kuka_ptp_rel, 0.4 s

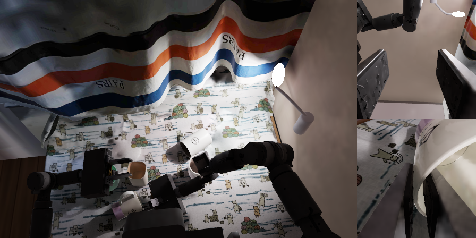R joints -14 101 114 60 -115 -47 14, 255 95 33, -20 90 -38, 94 28 17, 7. L joints -98 -91 97 -101 -107 80 -105, 344 105 258, -6 -94 33, 100 -6 3, 41. Camera -46 -44 1233, 49 -3 -87, -11 -99 -2

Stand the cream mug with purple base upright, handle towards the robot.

R: PTP_REL {A1 0.77, A2 -0.07, A3 0.18, A4 0.51, A5 0.04, A6 -0.18, A7 0.60}
R: GRIP(0.0)
L: GRIP(40.4)
